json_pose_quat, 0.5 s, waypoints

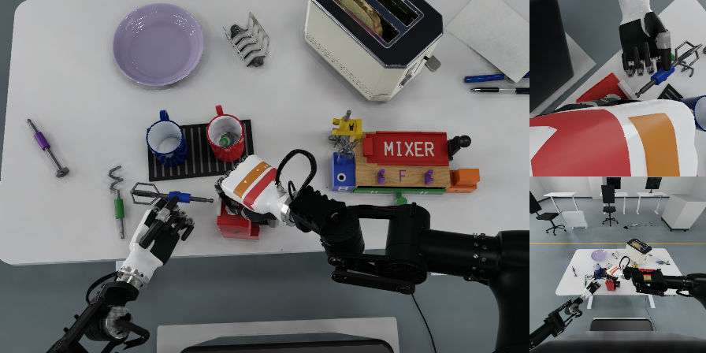R 364 90 154, -19 52 -83, 69 67 26, 0, tips -48 117 191, -56 143 210, -55 106 159, -75 108 152, -96 111 146. L 393 186 127, 77 -34 55, 56 -6 -82, 15, tips 35 117 187, 39 166 195, 42 129 142, 58 138 132, 77 146 123. Camera 166 35 1075, 26 -1 -97, -3 -100 0
{"right": {"position": [0.364, 0.090, 0.154], "rotation": [0.189, -0.341, -0.895, -0.219], "gripper": 0.000, "thumb": [-0.048, 0.117, 0.191], "index": [-0.056, 0.143, 0.210], "middle": [-0.055, 0.106, 0.159], "ring": [-0.075, 0.108, 0.152], "little": [-0.096, 0.111, 0.146]}, "left": {"position": [0.393, 0.186, 0.127], "rotation": [0.544, -0.224, 0.419, -0.691], "gripper": 0.015, "thumb": [0.035, 0.117, 0.187], "index": [0.039, 0.166, 0.195], "middle": [0.042, 0.129, 0.142], "ring": [0.058, 0.138, 0.132], "little": [0.077, 0.146, 0.123]}}

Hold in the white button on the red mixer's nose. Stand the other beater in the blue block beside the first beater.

{"right": {"position": [0.362, 0.086, 0.174], "rotation": [0.190, -0.344, -0.895, -0.212]}, "left": {"position": [0.368, 0.195, 0.149], "rotation": [0.544, -0.201, 0.429, -0.692], "gripper": 0.000, "index": [0.039, 0.167, 0.195]}}
